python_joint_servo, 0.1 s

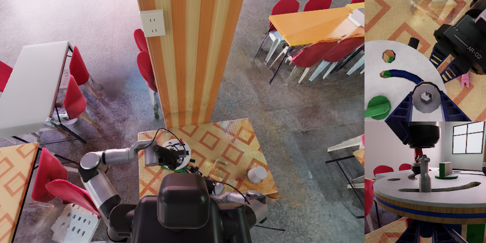R joints -22 -44 78 -88 132 50 73, 309 -3 203, 59 79 17, 80 -60 1, 16. L joints -79 62 -67 -124 84 57 90, 309 2 294, 7 -52 -85, -99 -13 0, 33. Camera 37 -32 1314, 48 2 -88, 0 -100 -2
right.servo_j([-0.392, -0.773, 1.361, -1.538, 2.300, 0.878, 1.272])
right.gripper.move(0.016)
left.servo_j([-1.378, 1.085, -1.178, -2.168, 1.472, 0.989, 1.569])
left.gripper.move(0.033)

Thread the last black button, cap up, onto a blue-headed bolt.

right.gripper.move(0.000)
left.servo_j([-1.372, 1.087, -1.179, -2.164, 1.471, 0.983, 1.569])
left.gripper.move(0.000)
